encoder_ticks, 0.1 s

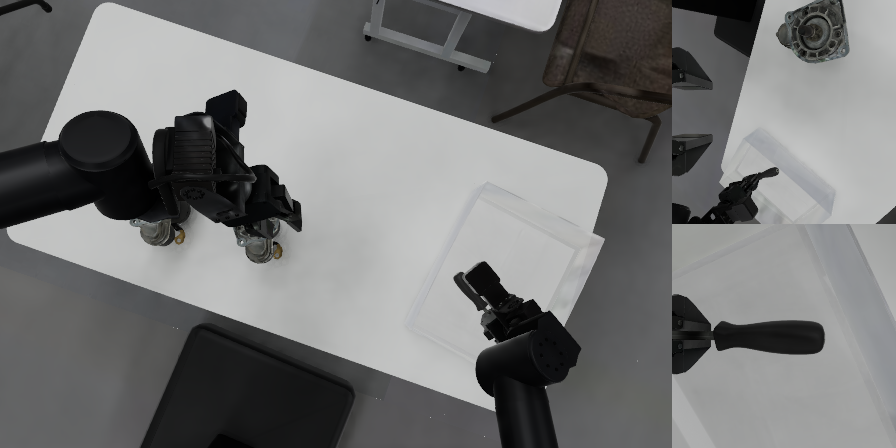R joints -60 -54 83 -78 -17 48 54, 471 -413 65, 1 2 -100, 86 -50 0, 7. L joints -113 30 -116 -85 -143 18 63, 474 7 380, -13 -44 -89, 53 -79 32, 40. Camera 430 -98 1156, 9 4 -99, 36 -93 0
1362,1428,2991,1166,1859,2589,2660,7,763,2384,724,1084,426,2251,2764,40

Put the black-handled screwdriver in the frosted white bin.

1389,1471,2993,1241,1865,2566,2639,0,763,2384,724,1084,426,2251,2764,40
